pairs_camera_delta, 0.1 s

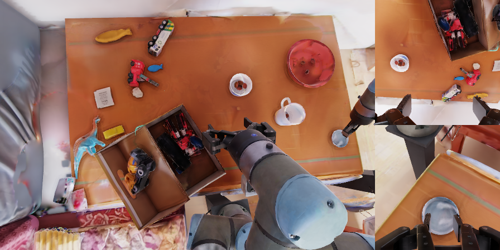R 678 29 941, 21 51 83, -78 61 -18, 36. L 97 -1 548, -17 -36 92, -98 16 -12, 88. Camera 964, 9 -12 -99

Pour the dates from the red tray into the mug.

R: position x=-25 y=-85 z=+12 rotation rx=-5.2 ry=-8.1 rz=+14.7 grip=+1
